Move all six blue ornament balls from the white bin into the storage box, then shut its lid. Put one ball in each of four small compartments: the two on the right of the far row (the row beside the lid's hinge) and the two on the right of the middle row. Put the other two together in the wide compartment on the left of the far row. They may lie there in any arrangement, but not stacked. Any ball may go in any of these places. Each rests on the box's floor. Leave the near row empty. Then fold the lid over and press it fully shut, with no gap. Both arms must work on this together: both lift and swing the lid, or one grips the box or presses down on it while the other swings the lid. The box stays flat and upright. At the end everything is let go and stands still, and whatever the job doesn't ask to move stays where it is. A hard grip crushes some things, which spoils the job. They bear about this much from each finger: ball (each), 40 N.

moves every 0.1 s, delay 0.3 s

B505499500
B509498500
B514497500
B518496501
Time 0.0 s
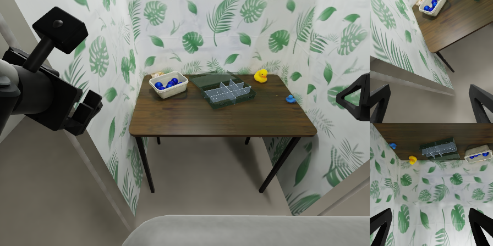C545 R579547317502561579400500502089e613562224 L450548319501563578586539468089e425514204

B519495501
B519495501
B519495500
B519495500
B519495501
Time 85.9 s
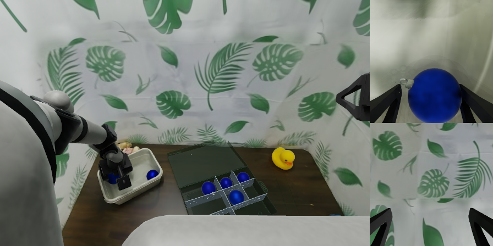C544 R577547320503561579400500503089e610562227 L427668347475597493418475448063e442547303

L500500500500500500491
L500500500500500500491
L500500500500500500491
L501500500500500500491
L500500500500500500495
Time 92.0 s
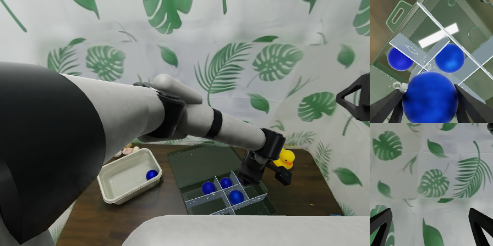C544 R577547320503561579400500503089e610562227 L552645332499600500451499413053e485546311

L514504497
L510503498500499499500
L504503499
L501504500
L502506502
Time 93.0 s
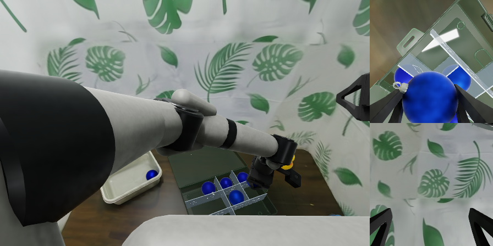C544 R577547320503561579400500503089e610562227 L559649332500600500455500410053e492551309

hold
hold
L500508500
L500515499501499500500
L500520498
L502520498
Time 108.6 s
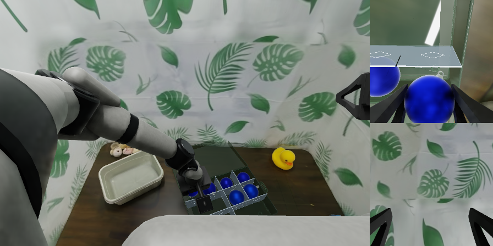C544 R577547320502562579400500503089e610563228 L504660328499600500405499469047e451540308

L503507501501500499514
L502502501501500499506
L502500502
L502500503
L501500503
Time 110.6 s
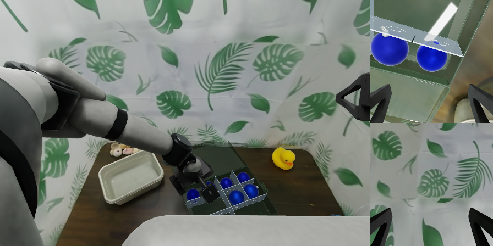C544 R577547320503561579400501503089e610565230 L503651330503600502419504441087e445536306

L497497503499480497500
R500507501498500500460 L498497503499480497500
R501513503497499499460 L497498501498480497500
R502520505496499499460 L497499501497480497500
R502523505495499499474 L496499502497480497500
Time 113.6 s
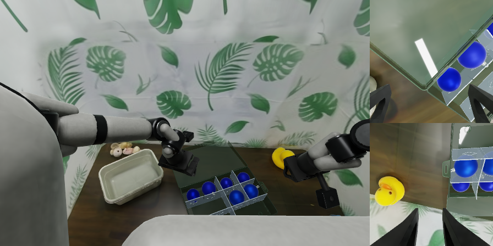C544 R580630328499597525403505476027e620553251 L497647342527596504588477459087e436547301

R497528485494498500500e499481526 L500499509496482497500e508491504
R500518492497499500500e499481522 L499502503497489499500e507493503
R500509499499498499500 L501501505498490498500
R496507503500497500500 L502500507498488496500
R497512494498498500500 L499502505497489498500
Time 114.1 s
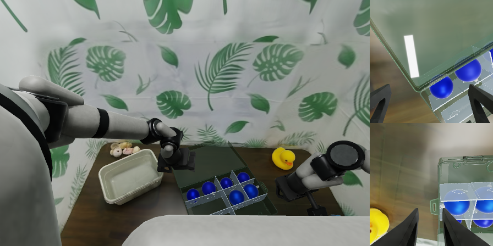C544 R578647318498599512404501473027e619547260 L495649343530595504595470489087e440542303

R499512494498499500500 L498503503497491499500
R499510498498499500500e494488520 L499504502498493499500
R500508499e493485522 L501502504499493498500
R502506498 L500502503499494499500
R500504500 L500505501499496499500
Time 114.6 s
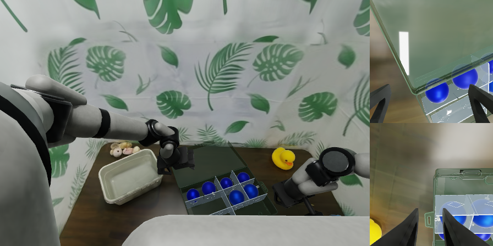C544 R576651317498599510405501470027e618544266 L495650344532594504594467505087e441542304

R499505500499499501500 L499506502499496499500
R499506499e494492515 L500507503499496499500
R500504501e493490515 L501505502499497499500
L502502501
L502500501
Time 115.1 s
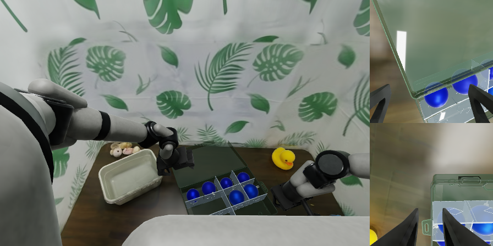C544 R575654315497600508405500469027e617540272 L495652345533594505594466511087e441544304

L502499502
L501499501
hold
hold
hold
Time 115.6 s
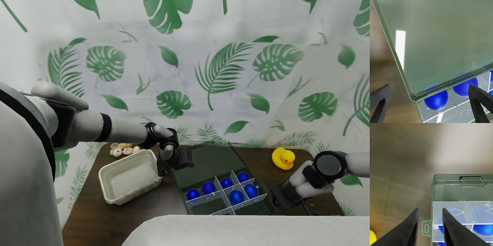C544 R576654316498600508405500468027e615538275 L495653345534594505593466513087e442545304

R500506500 L502510501
R499510501 L503520502
R499509500 L504516499
R498509501e491497516 L507513498
R499510503e489496519 L507513502
R501509501 L506510502e502513499
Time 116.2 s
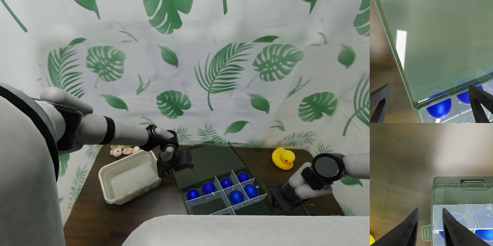C544 R576657315497600508405500469027e614539277 L494658346533594505593467515087e443548304

R500510499 L506509498501501496500e498513497
R499510499 L505510497501501495500
R499508501e491498514 L501510497501501496500
R499507502e489495517 L501507499501501496500
R502507500 L504504501502501494500
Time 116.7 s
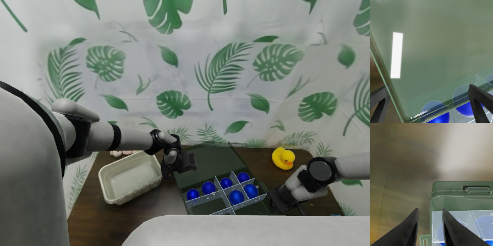C544 R575661316498600508405500469027e611539282 L498662347536593507592463514087e445553304

R501507502 L504504501502501493500
R500505499 L502504499501501496500
R499504500e491497512 L501503499501500497500e495507496
R499504502e488496515 L502502501502501496500e494508495
R502503500500499499495 L501503497501501497500
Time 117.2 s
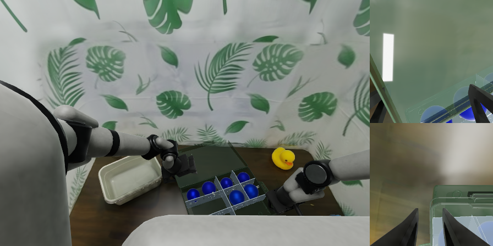C544 R575664316498600508405500469027e608539287 L499665347543590508589456513087e445556303

R501502501500500499495 L501502495
R501501501500500499490 L501501496
R501500502500500499490 L501501496
R501500501500500500490 L501501496
R501501501500500500493 L501501496
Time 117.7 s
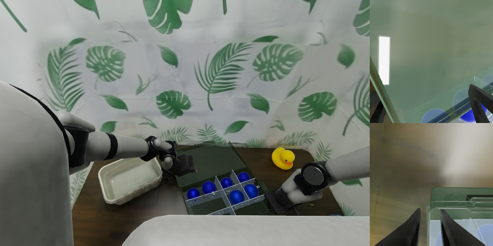C544 R575666316497600508405500469021e606538291 L499666348546588511587453513088e443558302

R500500502500500500495 L501501497
R500501500500500500495 L501502497
L501502497
L501501497
L500501497
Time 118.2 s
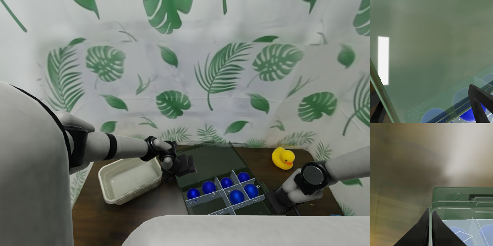C544 R575666316498600508405500469002e605538291 L499666348546588511587453513088e443558302

R500500500500500500505 L500501498
L500501498
L500501499
hold
hold
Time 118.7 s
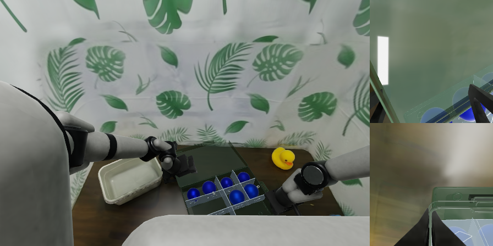C544 R575666316498600508405500469002e605538291 L500666347547588511587452512088e443558302

hold
L500499502500502499500
L501496504501504498500
L499494507503505497500
Re495497506 L500493509504504496500
Re494496507 L499489510506504494500
L498486510508505493500
L497484510508506493495
L497482514509505494495
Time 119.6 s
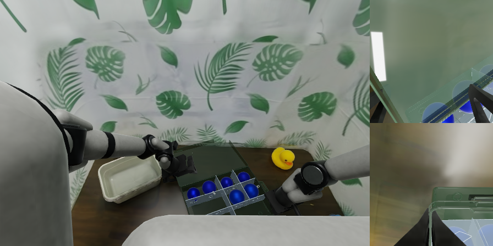C544 R575666317498600508405500469002e605538291 L500665347552585508585447505088e442557302

L497479515511506493490
L497476516512507491490
L498475516513508490490
L498475517514508490490
L499475516515508490490
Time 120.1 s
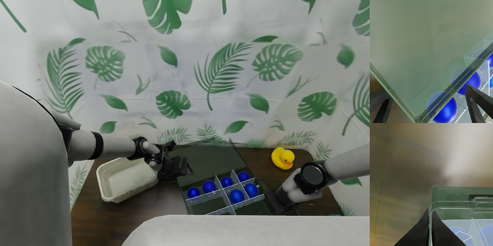C544 R575666317498600508405500469002e604537292 L497661345563577509577438490077e438554300

L499475515515508490490
L499474515516510492490
L499472515518511493490
L501470514519511494490
L501470512519512496490
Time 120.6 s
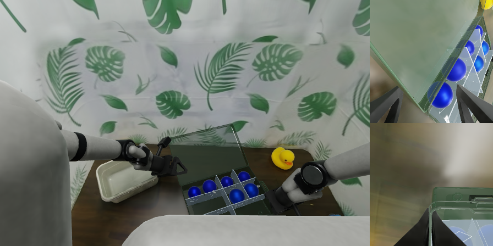C544 R575666317498600508405500469002e604537292 L494655346576564510563430466058e432550297

L501472508518512498490
L501472507518512498490
L503472504518512499490
L502474501518512500494
L503475500519511500500
